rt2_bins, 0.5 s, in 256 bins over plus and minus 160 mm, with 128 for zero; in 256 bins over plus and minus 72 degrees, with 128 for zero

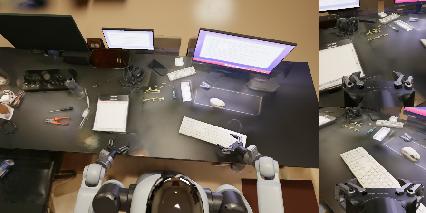R 328 -329 127, 60 45 -66, 60 -80 0, 102. L 297 267 133, 74 -28 -62, -36 -93 -1, 80. Camera 59 35 1282, 37 2 -93, 5 -100 -1

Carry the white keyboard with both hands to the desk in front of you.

0 157 142 121 120 140 182 0 131 22 119 130 133 103 158
